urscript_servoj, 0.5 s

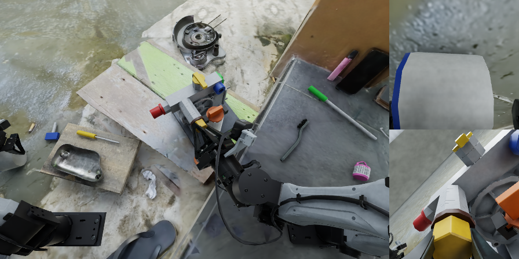R joints 71 101 25 75 40 42, 230 -16 287, 86 51 -1, 37 -65 -66, 28. L joints 51 135 88 -50 -9 35, 224 665 65, -21 1 -98, 25 -97 -6, 97. Camera 54 0 692, 39 0 -92, 0 -100 0
servoj([1.2374, 1.7636, 0.4364, 1.3063, 0.7018, 0.7390]) # right
rq_move(183) # right
servoj([0.8837, 2.3625, 1.5322, -0.8716, -0.1656, 0.6165]) # left
rq_move(2) # left

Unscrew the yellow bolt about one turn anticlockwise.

servoj([1.2478, 1.7673, 0.4352, 1.3175, 0.7250, -0.6148]) # right
rq_move(255) # right
servoj([0.8882, 2.3608, 1.5288, -0.8856, -0.2005, 0.6188]) # left
rq_move(0) # left
